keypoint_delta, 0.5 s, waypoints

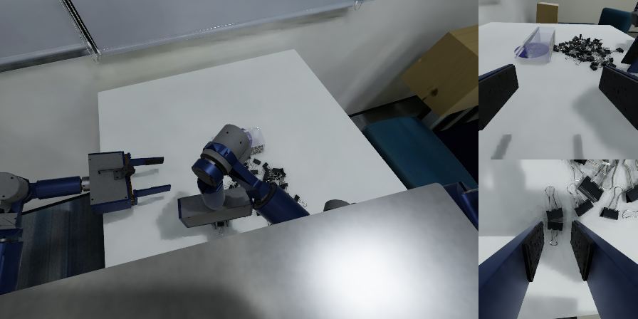R -51 620 180, 0 100 3, 98 0 19, 28. L -219 570 303, 87 35 34, 36 0 -93, 86. Base. Head -14 58. Camera 655, 0 85 52, 100 0 0

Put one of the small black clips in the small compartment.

R494508491506501495498501492 L500500500500500500500500500 B500500500
